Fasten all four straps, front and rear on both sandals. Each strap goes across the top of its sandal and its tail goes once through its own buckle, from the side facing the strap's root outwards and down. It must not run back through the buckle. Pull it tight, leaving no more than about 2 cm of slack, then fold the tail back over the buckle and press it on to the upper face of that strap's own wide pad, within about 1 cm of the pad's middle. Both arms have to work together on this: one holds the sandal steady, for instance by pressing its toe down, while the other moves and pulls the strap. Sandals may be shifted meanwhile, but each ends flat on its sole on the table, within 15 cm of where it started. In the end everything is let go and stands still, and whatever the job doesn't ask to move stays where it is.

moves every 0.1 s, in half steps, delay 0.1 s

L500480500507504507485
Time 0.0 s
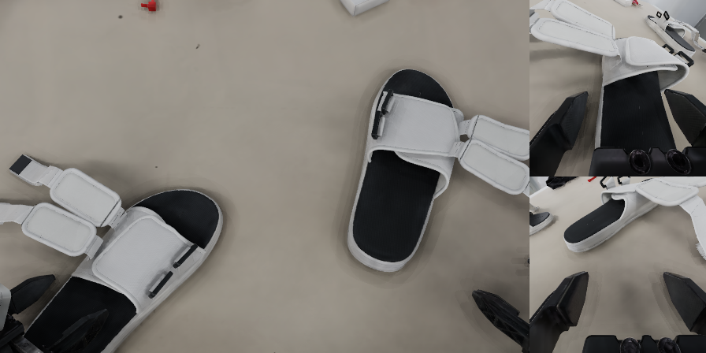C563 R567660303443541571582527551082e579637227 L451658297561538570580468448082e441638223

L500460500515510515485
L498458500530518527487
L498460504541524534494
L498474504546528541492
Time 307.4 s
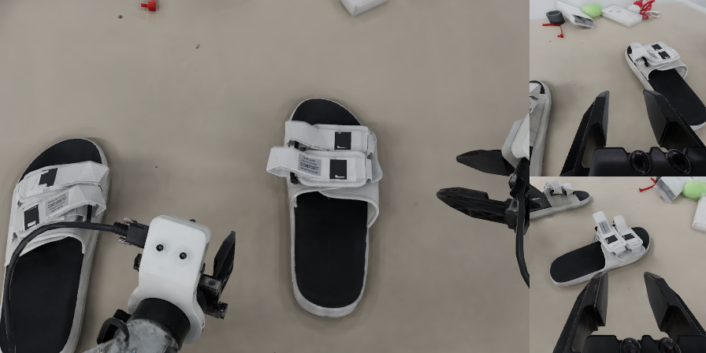C563 R548637322425550542551503586040e586600257 L488639308528544586595500469035e437626248

done
